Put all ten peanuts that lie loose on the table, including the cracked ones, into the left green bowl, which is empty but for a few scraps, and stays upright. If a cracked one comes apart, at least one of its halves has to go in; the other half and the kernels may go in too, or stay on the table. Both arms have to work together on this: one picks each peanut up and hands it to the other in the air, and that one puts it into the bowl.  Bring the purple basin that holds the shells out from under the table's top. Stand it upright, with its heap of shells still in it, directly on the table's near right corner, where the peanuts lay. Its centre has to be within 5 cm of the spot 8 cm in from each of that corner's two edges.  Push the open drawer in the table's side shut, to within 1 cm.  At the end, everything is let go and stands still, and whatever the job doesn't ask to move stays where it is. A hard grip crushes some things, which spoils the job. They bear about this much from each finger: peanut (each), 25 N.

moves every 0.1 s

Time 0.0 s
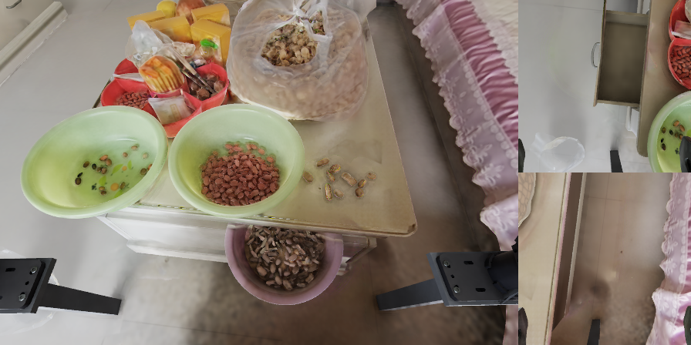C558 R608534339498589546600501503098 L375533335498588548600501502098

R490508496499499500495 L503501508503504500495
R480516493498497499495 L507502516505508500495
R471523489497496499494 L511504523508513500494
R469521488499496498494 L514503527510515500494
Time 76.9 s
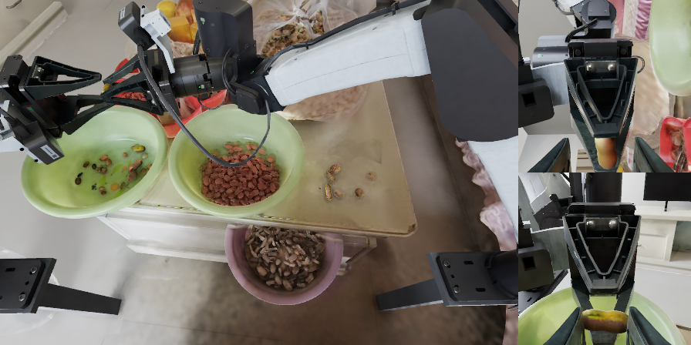C558 R442561326403502475475502597028 L443561325597501525500600498040

hold
hold
hold
hold
L500500500500500500495
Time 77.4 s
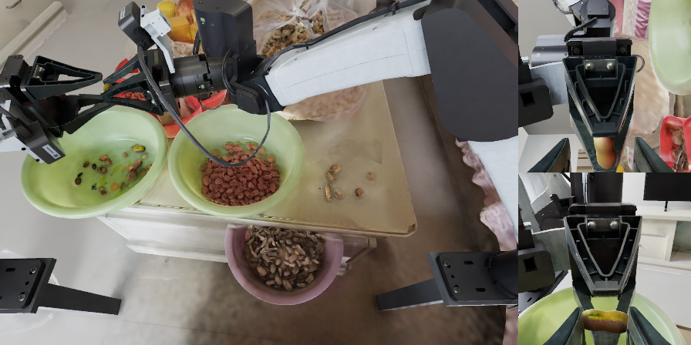C558 R442561326403502475475502597028 L443561325597501525499600499040

L500501500500500500495
L500501500500500500494
L500501500500500500494
L500500500501500500494
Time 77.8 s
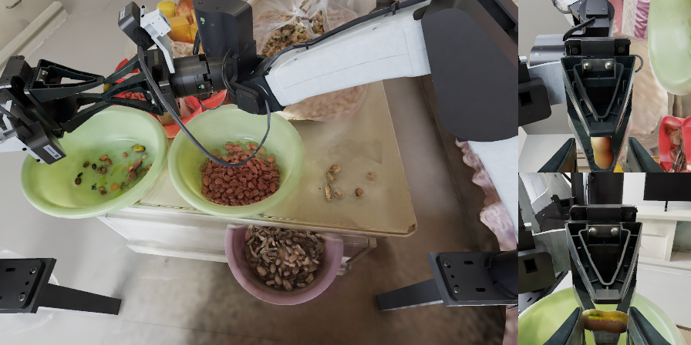C558 R442561326403502475475502597028 L443561326597501525499600498032

L500499500501500500494
L500499500500500500494
L500500500500500500494
L500500500500500500494
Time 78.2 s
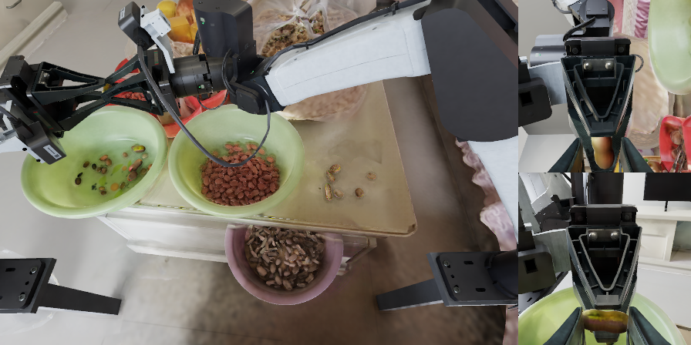C558 R442561326403502475475502597028 L443561326597501525499600499023

L500500500500500500494
L500500500500500500494
L500500500500500500494
L500500500500500500494
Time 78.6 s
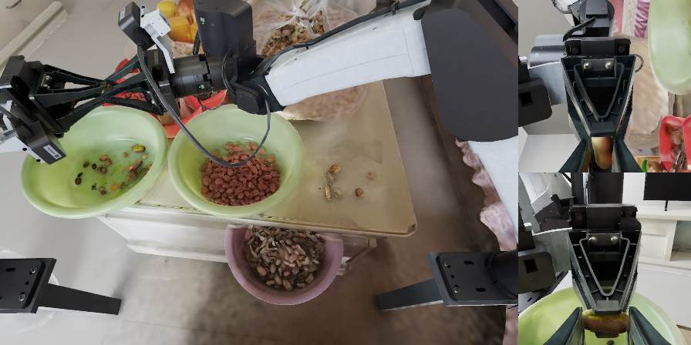C558 R442561326403502475475502597028 L443561326597501525499600498015

L500500500500500500494
hold
hold
hold
hold
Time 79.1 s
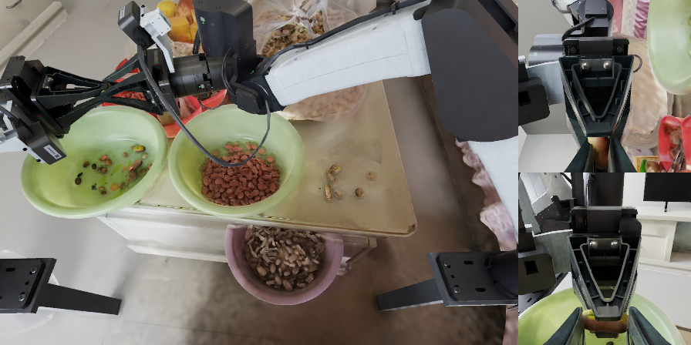C558 R442561326403502475475501597028 L443562326597502525499600498011

R500501500499500499509
R500500500499500499509
R500500500500500499505
R500497500
